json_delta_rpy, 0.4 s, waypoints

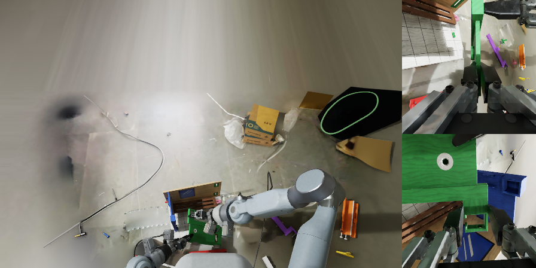R 353 77 239, 10 70 -70, -1 71 71, 32. L 276 81 218, 52 -65 -56, -10 -70 71, 5. Camera 41 14 1564, 50 2 -87, 1 -100 -2

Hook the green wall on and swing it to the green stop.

{"right": {"position": {"x": -0.5, "y": 0.0, "z": 0.1}, "rotation": {"roll": 0.0, "pitch": 0.0, "yaw": 0.1}, "grip": 0.51}, "left": {"position": {"x": 0.2, "y": 1.9, "z": -1.7}, "rotation": {"roll": 0.1, "pitch": -0.1, "yaw": -0.1}, "grip": 0.00}}
